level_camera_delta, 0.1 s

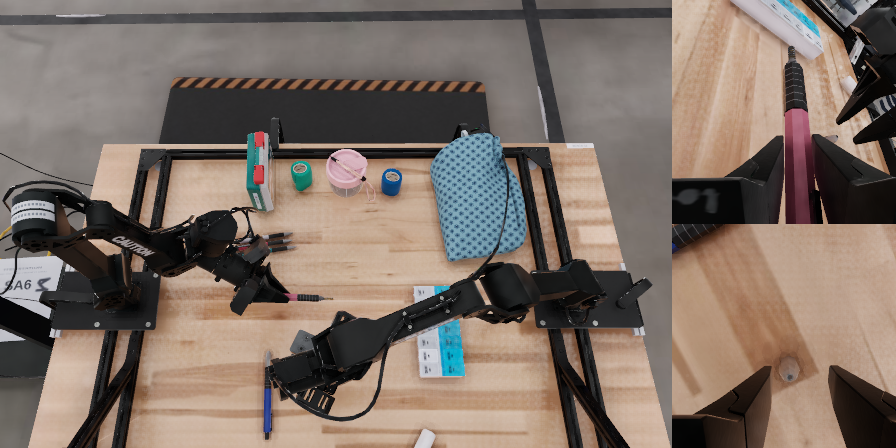R -31 983 165, -20 97 11, 43 -2 90, 30. L -116 954 292, 85 38 -37, -2 -66 -75, 13. Camera 1044, -1 90 43, 100 1 0

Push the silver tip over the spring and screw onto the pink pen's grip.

R505500494496505496501 L500500500500500500487
